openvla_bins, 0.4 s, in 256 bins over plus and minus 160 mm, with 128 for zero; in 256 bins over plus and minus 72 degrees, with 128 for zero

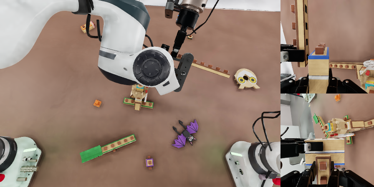R 137 -155 626, -31 91 27, 16 -23 96, 32. L 83 -125 625, 18 -22 96, -32 91 27, 32. Camera 790, 3 -37 -93

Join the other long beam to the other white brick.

128 129 128 128 128 128 0 128 128 128 128 128 128 1
